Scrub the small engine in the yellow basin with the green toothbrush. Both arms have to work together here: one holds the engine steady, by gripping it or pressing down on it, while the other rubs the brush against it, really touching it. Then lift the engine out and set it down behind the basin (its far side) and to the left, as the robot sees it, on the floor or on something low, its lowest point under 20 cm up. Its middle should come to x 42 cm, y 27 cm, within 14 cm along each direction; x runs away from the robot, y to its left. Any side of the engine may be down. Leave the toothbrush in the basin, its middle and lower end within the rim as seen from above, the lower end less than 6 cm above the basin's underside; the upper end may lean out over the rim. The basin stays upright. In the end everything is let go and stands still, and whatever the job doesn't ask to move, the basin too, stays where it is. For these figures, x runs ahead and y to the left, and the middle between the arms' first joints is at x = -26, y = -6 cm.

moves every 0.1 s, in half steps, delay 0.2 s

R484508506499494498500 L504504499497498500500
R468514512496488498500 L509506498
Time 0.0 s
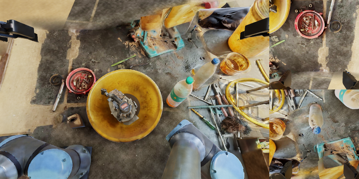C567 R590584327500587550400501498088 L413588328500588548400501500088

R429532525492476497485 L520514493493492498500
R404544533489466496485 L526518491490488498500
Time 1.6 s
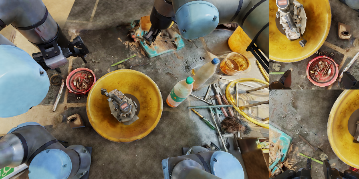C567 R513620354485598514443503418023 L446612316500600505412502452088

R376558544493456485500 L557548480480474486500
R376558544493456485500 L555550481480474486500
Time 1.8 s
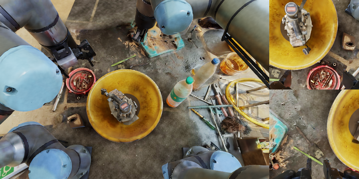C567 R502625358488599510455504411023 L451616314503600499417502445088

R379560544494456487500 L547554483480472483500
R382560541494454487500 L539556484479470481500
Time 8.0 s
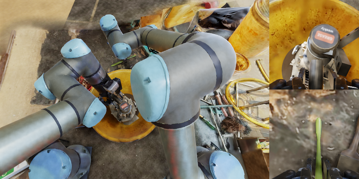C567 R483692381515599508547500412023 L479661300533591477442500419044

R500498500500500500489 L499506498500500500493
R499500498500500500486 L500504500500500500490
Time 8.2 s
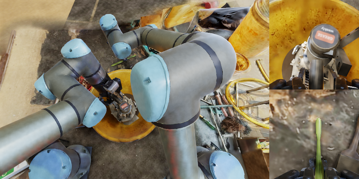C567 R483692382515598508548500412015 L479662300533591477442500419044

R499500498500500500490 L502506499
R500500500500500500490 L502504499500500500494
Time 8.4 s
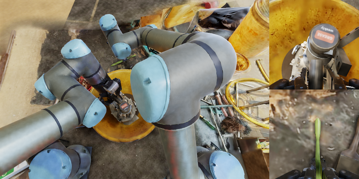C567 R483691381515598508548500412010 L479662300533591477442500419037

R500502500500500500490 L502504499
L499504498500500500494
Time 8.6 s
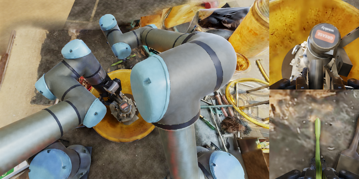C567 R483691382515598508548500412010 L479662300533591477442500419034

L499504498
R500492497 L499504498498500501495
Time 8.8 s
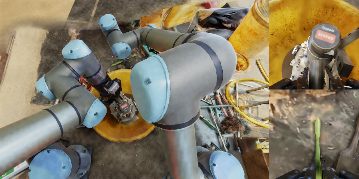C567 R483691381515598508548500412010 L480662300533591477442500419031

R500484497
R502448493498504501490
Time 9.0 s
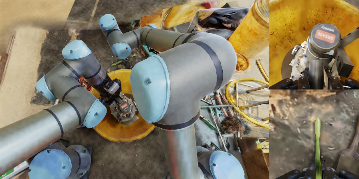C567 R483691382515598509548500412010 L480663300533591477442500419028

R503418492498508501490
R511394470496534501490
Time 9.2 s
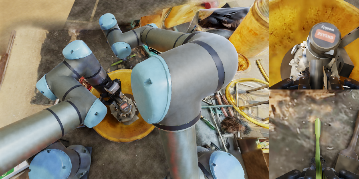C567 R483690381515598508548500412010 L479663300533591476442500419026

R521396450490556501490
R529404424486584502490 L500500500500500500494
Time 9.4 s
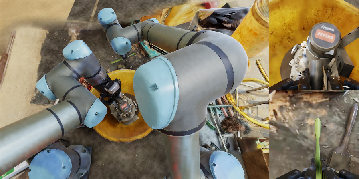C567 R483682380515599506544499410010 L479663300533591476442500419026

R532412414483594502490 L500500500500500500494
R534422405484602503490 L500500500500500500492
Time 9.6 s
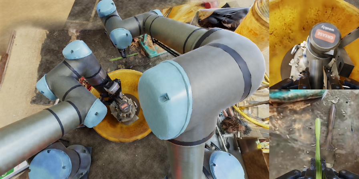C567 R486672374516599500525496403010 L479663300533591476442500419026

R535426403483600504490
R535432403484600509490 L500500500500500500493
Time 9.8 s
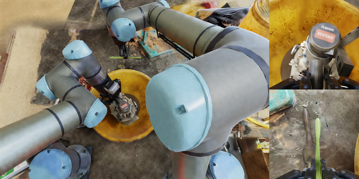C567 R488664366514599490494490401010 L479663300533591476442500419021

R534434405486602512490 L500500500500500500493
R534440405489602515490 L500500500500500500487
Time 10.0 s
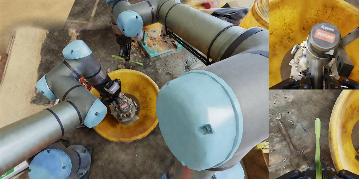C567 R492658357507598481463485408010 L479663300533591476442500419022

R534442405490602516490 L500500500500500500487
R533446407493600517490 L500500500500500500479
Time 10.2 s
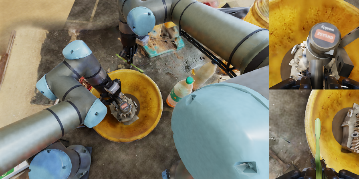C567 R495652348496597476436479426010 L479663300533591476442500419022

R533450407493602517490 L500500500500500500479
R533454410499602517490 L500500500500500500479
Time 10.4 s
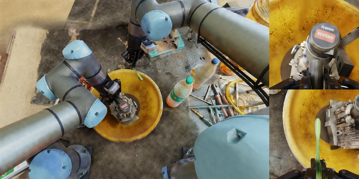C567 R498647339483596476417473451010 L479663300533591476442500419022

R533458410503602519490
R533464413507600518490
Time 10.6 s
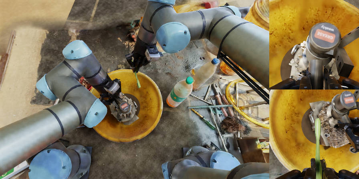C567 R501643330472594482407468480010 L479663300533591476442500419022

R532470414507600518490
R519486428507586515490
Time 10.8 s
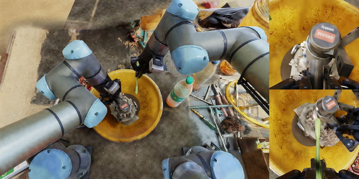C567 R504639322462592494408463510010 L479663300533591476442500419022

R506498439505570512490
R484524461502538506490
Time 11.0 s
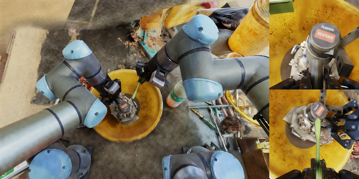C567 R507636314458590509417458537010 L479663300533591476442500419022

R471538472500518503490
R468540488
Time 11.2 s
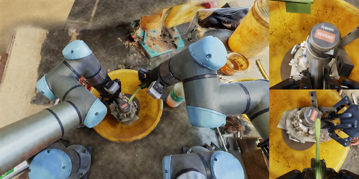C567 R507636310458589518426455550010 L479663300533591476442500419022

R475530493
R487516498
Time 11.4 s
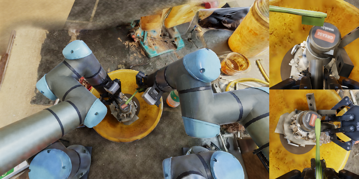C567 R504640307458588521430454555010 L479663300533591476442500419022

R496508498
hold
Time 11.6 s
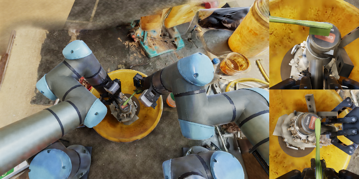C567 R502643306458588521431454555010 L479663300533591476442500419022

hold
hold
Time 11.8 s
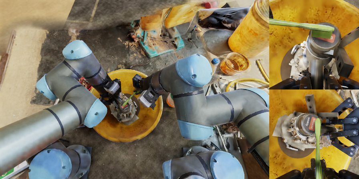C567 R502643306458588521430454555010 L479663300533591476442500419022

hold
R503506503
R507512508
R510514515
R512514516
R491508492503500500490
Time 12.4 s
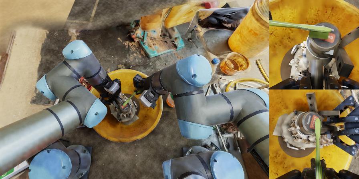C567 R502644307458588521430454555010 L479663300533591476442500419022

R470504465504500499490
R469500464503502497490
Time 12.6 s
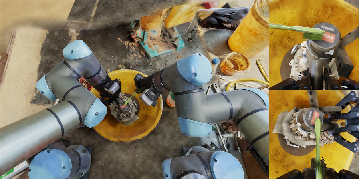C567 R503646308458588521431454555010 L479663300533591476442500419022

R484500482503502497490
R516500518503504497490
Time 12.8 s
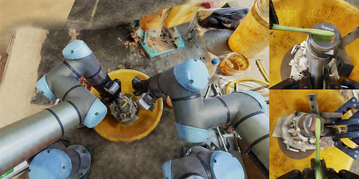C567 R500646305458588522430453555010 L479663300533591476442500419022

R535500544505502496490
R537500542505504496490
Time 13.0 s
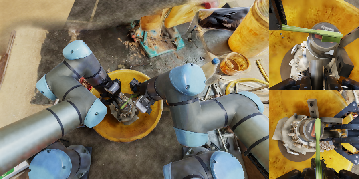C567 R499646304459588523430454555010 L479663300533591476442500419022

R517498522
R486498483503502497490
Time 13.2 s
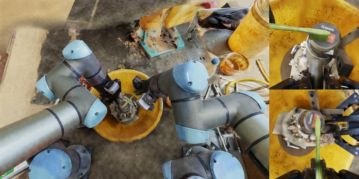C567 R503646308461589525430454555010 L479663300533591476442500419022

R465498459505502496490
R465498459505502496490
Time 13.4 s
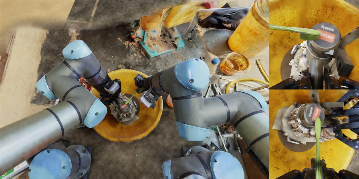C567 R504646309462589526431454555010 L479663300533591476442500419022

R482500479506502498490
R514500519504502499490
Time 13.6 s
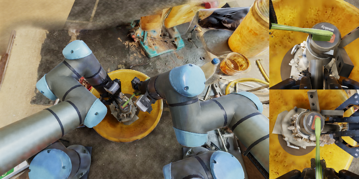C567 R500646305463589527430454555010 L479663300533591476442500419022

R535500544503502497490
R534500542503504497490
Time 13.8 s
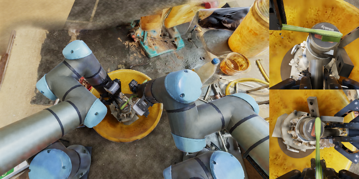C567 R499646304464589529430454555010 L479663300533591476442500419022

R517498522
R486498483505504496490
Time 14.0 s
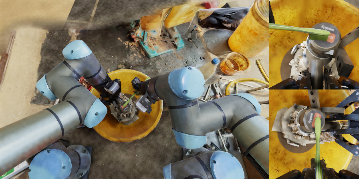C567 R503646308465589530430454555010 L479663300533591476442500419022

R466500458
R465500459505502496490
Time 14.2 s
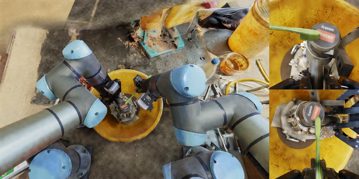C567 R504646309466589531431454555010 L479663300533591476442500419022

R482500479504502499490
R514500519506502498490
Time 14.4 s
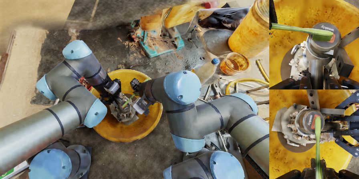C567 R500646305467589532430454555010 L479663300533591476442500419022

R537500542
R534500542505502496490
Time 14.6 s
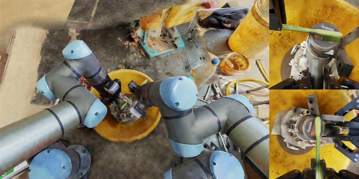C567 R499646304468588534430454555010 L479663300533591476442500419022

R518500521
R483498483505504496490
